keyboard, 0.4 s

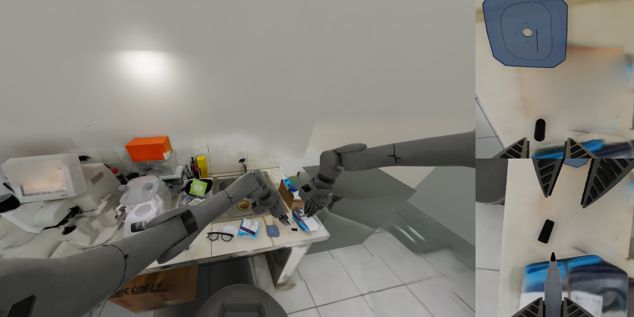R 357 601 412, 0 100 1, -26 -1 97, 12. L 253 641 400, 57 82 -1, 1 0 100, 27. Base. Camera 712, 0 54 84, 100 0 0

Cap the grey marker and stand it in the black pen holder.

R> x12 L> x1 B 6 -14 -2.2
